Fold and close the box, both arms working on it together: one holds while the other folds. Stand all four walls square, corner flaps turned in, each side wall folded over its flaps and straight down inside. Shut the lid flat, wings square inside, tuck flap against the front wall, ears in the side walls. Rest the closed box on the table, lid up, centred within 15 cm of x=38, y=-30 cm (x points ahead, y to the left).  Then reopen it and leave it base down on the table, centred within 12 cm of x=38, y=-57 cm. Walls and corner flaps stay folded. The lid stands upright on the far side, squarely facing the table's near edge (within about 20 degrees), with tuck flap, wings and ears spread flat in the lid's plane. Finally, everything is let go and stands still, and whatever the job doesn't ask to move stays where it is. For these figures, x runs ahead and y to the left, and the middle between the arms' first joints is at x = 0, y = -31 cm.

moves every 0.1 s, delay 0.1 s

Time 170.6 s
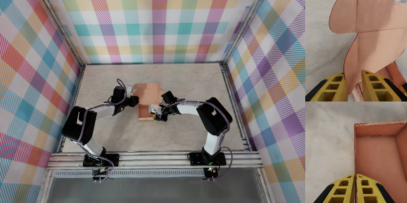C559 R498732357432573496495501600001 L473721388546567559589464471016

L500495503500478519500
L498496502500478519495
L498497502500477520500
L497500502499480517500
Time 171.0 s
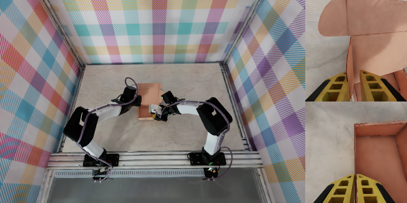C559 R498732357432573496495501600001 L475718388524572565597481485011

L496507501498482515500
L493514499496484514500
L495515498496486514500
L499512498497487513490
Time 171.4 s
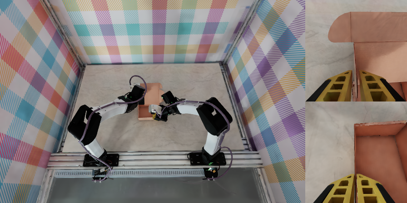C559 R498732357432573496495501600001 L474716389503574567600495501010

L501510498498488512490
L500510498498491509500
L499511498498494506500
L499511498499496504500
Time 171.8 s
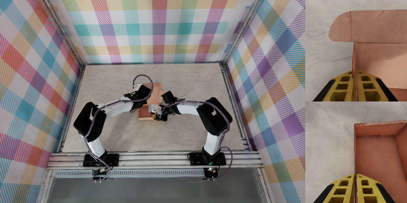C559 R498732357432573496495500600001 L475716389490574566599505509001

L499511498499497503500
L499511498498497503500
L499512498498497503500
L498510498498497502500
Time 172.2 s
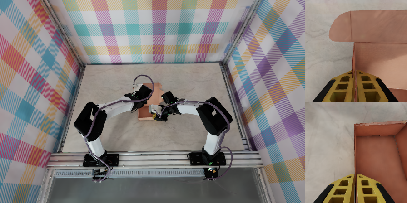C559 R498732357432573496495500600001 L475717389488574566599506510001

L498510498
L498510497
L500510496
L500510496
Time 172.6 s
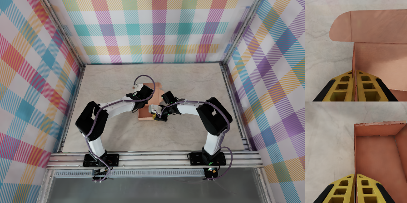C559 R498732357432573496495500600001 L475717390486573567599508512001

L500509496497500500500
L500509496497501500500
L500509496497501500500
L500509496497501499500
L499506497498501500514
L499502498499500500509
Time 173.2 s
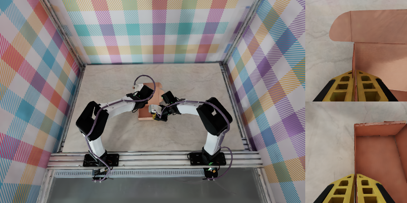C559 R498732357432573496495500600001 L475717390486573567599508513002

L500501498499500500508
R500500500 L503494500
L506490501501501499500
L507490502500501500500
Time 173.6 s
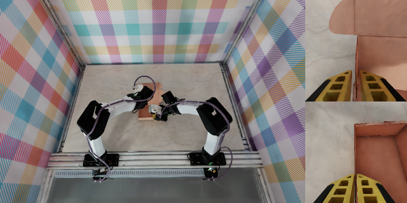C559 R498732357432573496495500600001 L474720388483575564598510515011

R500500500500500500514 L508488503
R500500500500500500514 L510486504501501499500
R499499500500500500524 L510484503
R497496501500500501515 L510484503503502499500
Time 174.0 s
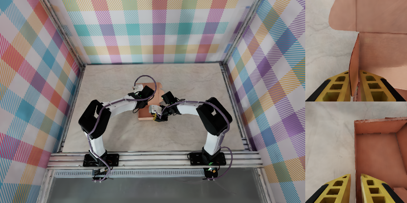C559 R499733357433574497496500600020 L474720388481577561598511517011

R502486502500499502513 L509484502503503499500
R508477504500499502505 L509483502504503499500
R512468505500499502507 L508482503504503499500
R516459507500499502505 L508481503504503498500
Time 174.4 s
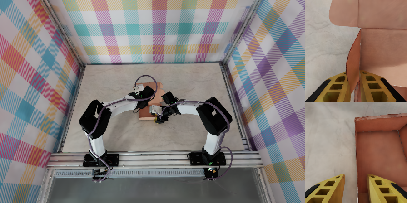C559 R502733357435576495496502600034 L474720386480577560598512517011

R513459514499505507500 L509477502505503498508
R507460520498511511500 L511474500505503497508
R503464524496516515500 L512469497506506496514
R501466526494519517500 L513465496507508494511
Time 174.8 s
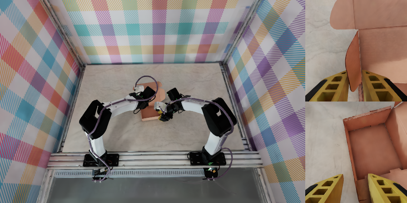C559 R508730360436577497505508600037 L475721385480578559598513516021

R500466528494520519500 L508466499508513493512
R500466529495521519500 L503470499509519492506
R500467530495522519500 L501478501509524492509
R501466531496523519500 L502481506510526492506
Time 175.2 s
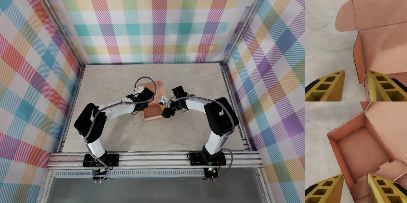C559 R512728366430571504526520594037 L474718382487577562599510508036

R502466533496523519500 L504478511511527491509
R503465534497523518500 L508475512513528490506
R503464535497523518500 L510472512514529489509
R502464535498522518500 L510471511515530489507
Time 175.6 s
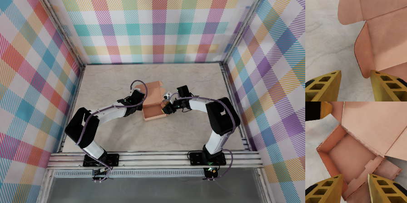C559 R516727374426565516549536579037 L470721381504578563599505488048

R502463535499522518500 L510470511516530489510
R503463536499523518500 L511470510516531489506
R505465537499523517500 L511469510517531490509
R506465538499524516500 L511468509518532490506
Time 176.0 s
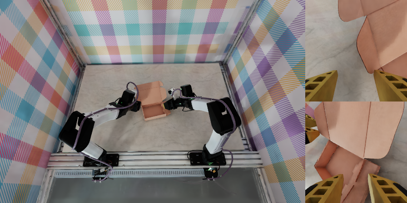C559 R518725380425560526560548564037 L467722381518576562596500472059

R496472535503516513500 L511467508518532490509
R486479530505509511500 L511466507519532490506
R478486527507503509500 L511466507520532490510
R474489527509500508500 L510467505520533490507
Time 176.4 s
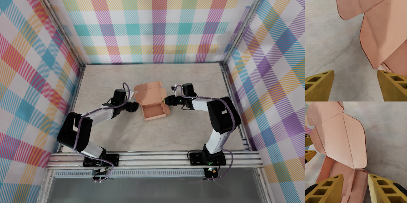C559 R519726386426557535567558548037 L464723382538573557587493451072

R474478524512503502500 L509468504520533490509
R478468521514507497500 L509470502520533491506
R482462519515511492490 L509475500519533491509
R486459518515514490490 L508478500519533492507
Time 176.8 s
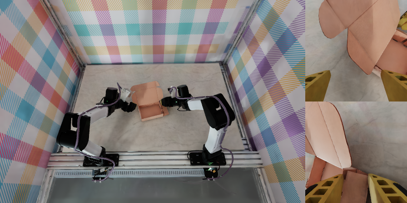C559 R514730387429561536570555545035 L463721382553567553576491436082

R490454518514516489488 L507477501519533492509
R492453518514517488493 L506474502520533491506
R493456518513518486494 L513477506521530488500
R494460517512520485500 L519485507522527485500
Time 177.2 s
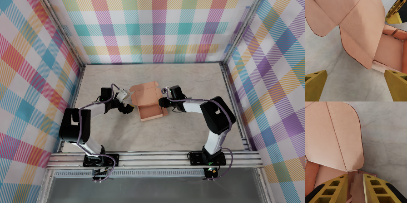C559 R511728386445570545583540539021 L461722382567561542560489421092

R494462516512521484500 L523493507521525482500
R496462515511522484500 L523491511524523480500
R497463514511523483494 L524485512525520481500
R498467513510523482494 L527479513525518483500
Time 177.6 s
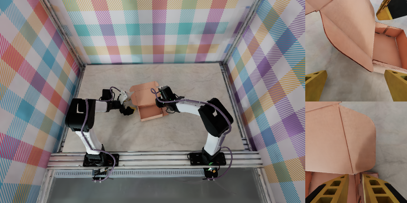C559 R508724387471577557595517526017 L466731382582548531543483411092

R500475511508521484500 L530472511524514487500
R503483508506519486500 L532469509521511490500
R505485507506516489500 L532467507519509492500
R504483508506512494500 L523470506516508494500
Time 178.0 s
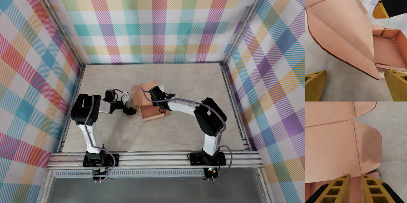C559 R507722387491578562599501513014 L472731384586541530537488408092

R500480508507509496500 L518475505514506495500
R497479508507508497500 L515479506513505496500
R493479509507507498500 L517480505513505496500
R492480508507506498500 L517480505513505497500
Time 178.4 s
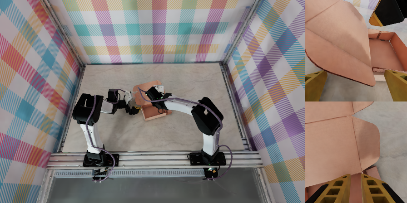C559 R508722387503578563600492504014 L476730384588538529535488407092

R493481507506506499500 L516480506513505497500
R494481507506506499500 L516480506513504497500
R494481508506505499500 L514480507513504497500
R494481508506504500500 L512478507513504497500
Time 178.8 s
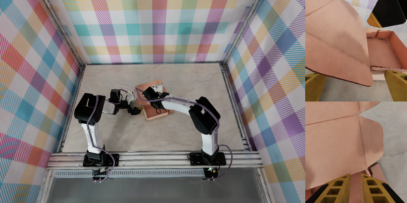C559 R508721387508578563599489501014 L479731384588539528535488407092

R494482508506503501500 L509478507514504496500
R493482508506502502500 L508478507514505496500
R492482508506502502500 L507478507514505496500
R491482508507502503500 L507478506513505497500
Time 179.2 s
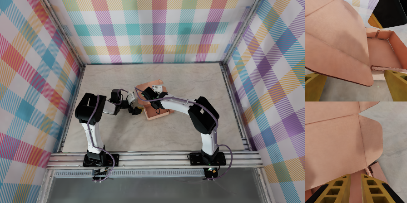C559 R509721387511577562599487499014 L480731384588538529536489407092

R492484507506501503500 L507479505512505497500
R496490504504501502500 L506482503510505497500
R498493504503501502500 L505486500508504498500
R498494504502500502500 L503490499505503499500
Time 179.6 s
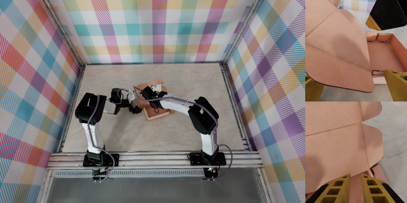C559 R507718388511575565599487498014 L481728386589535530533495406092

R498495503 L501493499503502499500
R498496502 L500494500
R498496502 L499495501
R498496502 L499496501
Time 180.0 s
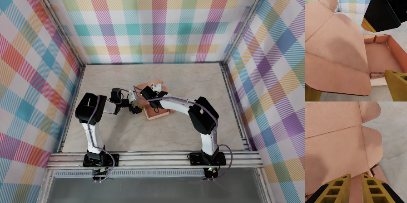C559 R507718388511575566599488497014 L482727385590533528531497405092

R499497501 L499496502
R499497501 L499498501
R499497500
R500497500 L499501500
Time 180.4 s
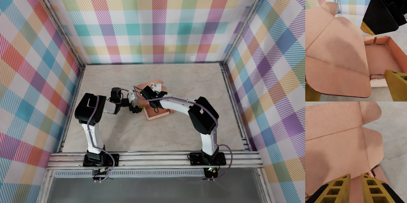C559 R507717389510574566599489497014 L482725386590532528530499405092

R500498500 L499502500
R500498500 L499502500
R500498500
R499498500
R499498500
R499498500
R500498500
hold
R499493495 L486500495
R498488490 L472498491
R498484486 L461497486
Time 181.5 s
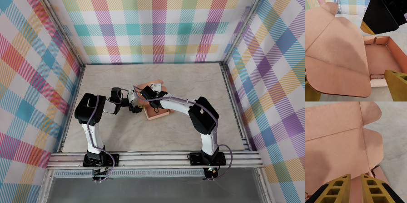C559 R506717389510574567599489498014 L481724386590532529531499405092

R498484482 L455499480
R504491483498499500500 L473502465495502505488
R511499486496499501500 L491502451492503510488
R514505489496499500500 L502504454492503510494
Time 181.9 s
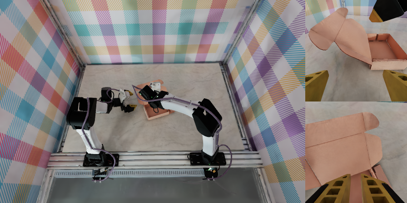C559 R504710386506573569600493500014 L469720383589533533534502406084

R517513489494497500500 L505506454491502513487
R518518491493495501500 L504513452488500515487
R516518493494496501500 L502517457488499514493
R514515495495495503500 L501514455488499515487
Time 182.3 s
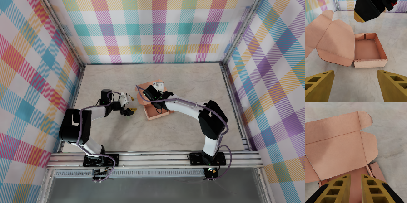C559 R509710384502575566600495502014 L472714370586543529530504405069

R511513495495493505500 L500515454488498517487
R509513494495494504500 L499517459488498516493
R510513495495493504505 L511520471489498514494
R508513495495493505505 L522527484488497514494
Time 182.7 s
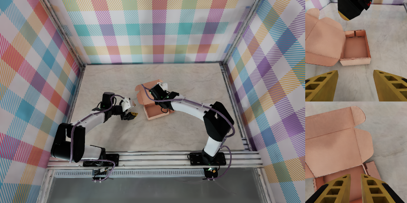C559 R512710384495576564600500507015 L474712361581553527529505404054

R509515493495493504500 L524527490488497512500
R510514494495493504500 L527522498490495512493
R509513494495492505500 L530517505492494512493
R508513494496493505500 L527514506494494510500
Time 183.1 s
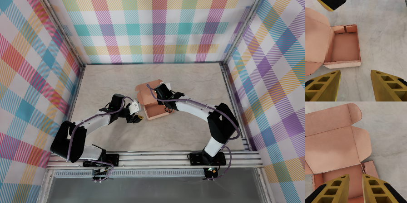C559 R515711383490578562599504511018 L484716357576561522526501404046

R508513494495493505505 L529515506494494510493
R508514493495492505505 L529517506494493511493
R506514493495492505500 L528515506495494511500
R509514493495492506500 L521519506495495509500
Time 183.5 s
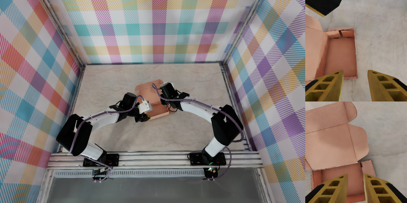C559 R519712383482579559598510516023 L497717357571568520526501403038

R509513493495491507500 L511525508496494508500
R510513492495490507500 L509531508495495508500
R509513492495490507500 L510529507496496507500
R504512492495491506500 L511521509499497505500
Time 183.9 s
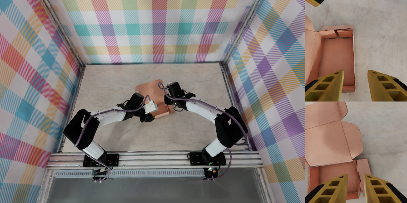C559 R524713383476579556597515520023 L500722358566572519528498404038

R502512491496492506506 L508517508500497503500
R500512491496493505506 L505516508501497502500
R501512491496494504500 L504517507501497501500
R501511493496494504500 L503518506
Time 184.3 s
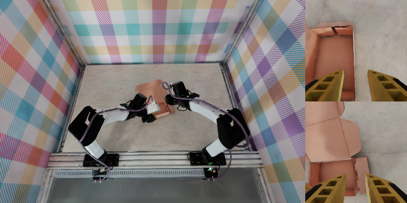C559 R526713383469579553595520525028 L502725359565574519530498404038

R502511493497494504500 L502519504
R503511492497495504500 L501522502
R502511492497496503500 L499522500499499503500
R499510492497496503500 L498521499498499503500
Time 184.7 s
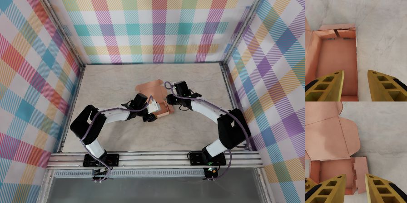C559 R527714383466579551594522527028 L503726361566573520530500405038

R498510493497497502500 L497520498498499504500
R498510493497497502500 L497518498499499503500
R499511493497498501500 L497518498499499503500
R499510493497498501500 L497518498499499503500
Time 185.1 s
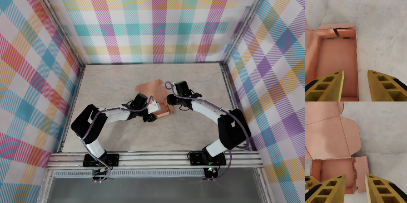C559 R527714382465579551593523528028 L504727361566573520530500405038

R500509494 L497517497498499503500
R500506497 L497511497499499503500
R500504499 L499504499
R500502500
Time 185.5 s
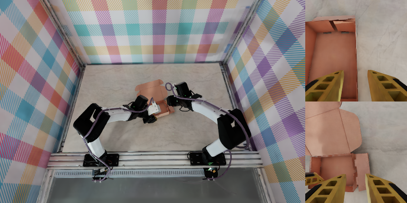C559 R527715381463579548592525529028 L503731360563575520530499405038

R500502500
R500502500
R500502500
R500502500
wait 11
R502509501496499499508 L501501499499500500484
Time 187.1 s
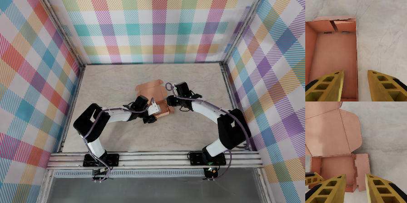C559 R527716381463579548592525529028 L503731360563575520531500405038

R503517502492498499508 L501503498499499500484
R504521503490496499513 L502504498500499500480
R502517504490496499509 L502504498500499500488
R500509503492495500505 L503503500501499499493
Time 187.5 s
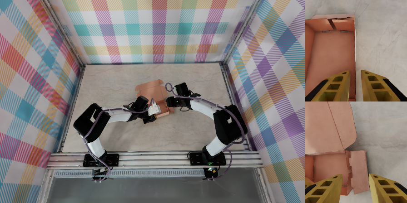C559 R529723381465584541593525528044 L503732359563576520531499405011

R498502501495496501500 L503502503
R498501498495497501500 L502502503
R498502498495497500500 L502501503
R498504498495498500500 L501502503
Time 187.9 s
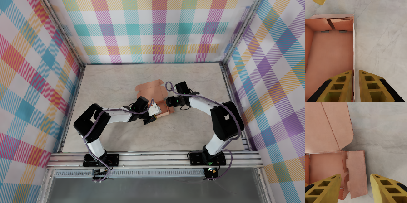C559 R528725382464585537592526529044 L503732359563575520532499405009

R499505498495498499500 L501502503
R499505498495498500500 L501502503500500500491
R499505498494498500500 L501502502500500500491
R499503499495498500500
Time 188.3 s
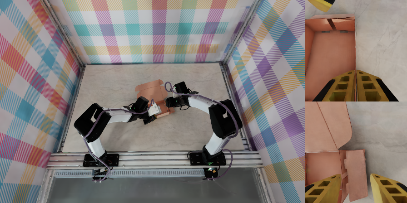C559 R528728382464587534592526530044 L503732359563575521532499405001

R499500499496499500500
R499497499
R499496499
R499496498
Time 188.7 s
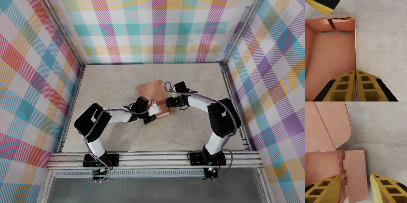C559 R528729382465587533592526530044 L504732360563574521532499405001

R499497498
R500498498
R500499498
R501501498
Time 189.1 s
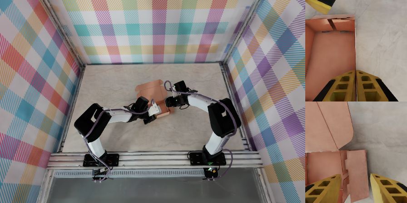C559 R527728382464588532592527530044 L504732360563574521532499405001

hold
hold
hold
hold
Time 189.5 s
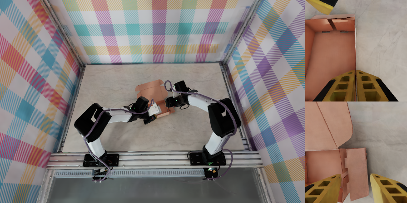C559 R528728381464588530592527529044 L504732360564574521532499405001

R500503500
R501508499
R501511499
R501514499
R500516499
R500517498
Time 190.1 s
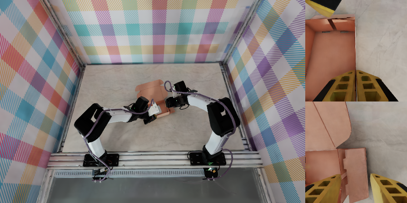C559 R528730381464589530592527529044 L504732360564574521532499405001

R501513499
R501509499
R506507500
R510507501
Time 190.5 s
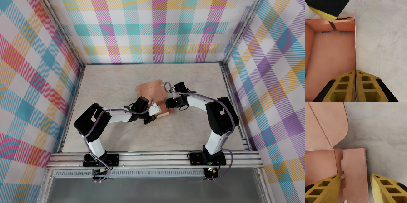C559 R528732382464588530591527530044 L504732360564574521532499405001

R514504502500501506491
R515502501499501511491
R510502499500500511495
R505500499501499512494
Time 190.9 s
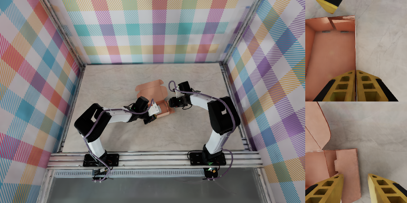C559 R533733383461587530591532526036 L504732360564574521532499405001

R501498499502498513494
R501498500503499514500
R501498500503499512500
R501499499502499511500
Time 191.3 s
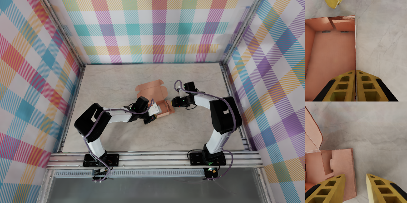C559 R536733384451582529587544524031 L504732360564574521532499405001

R500499500501498512500
R502502499500498512500
R501504497499498509500
R497504495500498506500
